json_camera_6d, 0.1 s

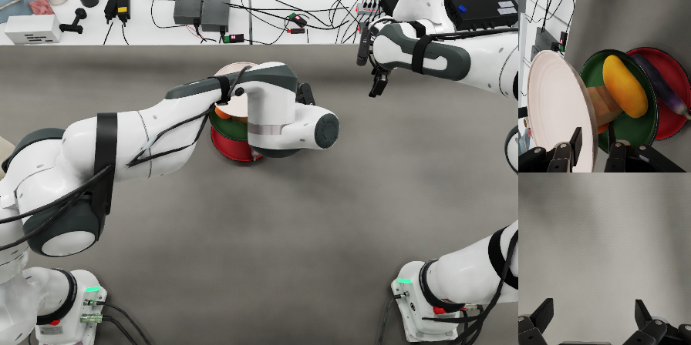R 372 -284 1042, -2 39 92, 24 -89 38, 89. L 0 -176 930, -38 -28 88, 35 84 42, 32. Camera 1053, 2 -39 -92
{"right": {"position": [0.372, -0.284, 1.042], "rotation": [-0.971, -0.227, 0.071, 0.236, -0.893, 0.384], "gripper": 0.089}, "left": {"position": [0.000, -0.176, 0.930], "rotation": [0.854, -0.471, 0.220, 0.355, 0.837, 0.416], "gripper": 0.032}}

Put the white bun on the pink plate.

{"right": {"position": [0.372, -0.284, 1.042], "rotation": [-0.972, -0.226, 0.071, 0.235, -0.893, 0.384], "gripper": 0.089}, "left": {"position": [-0.002, -0.176, 0.928], "rotation": [0.854, -0.470, 0.223, 0.355, 0.840, 0.410], "gripper": 0.052}}
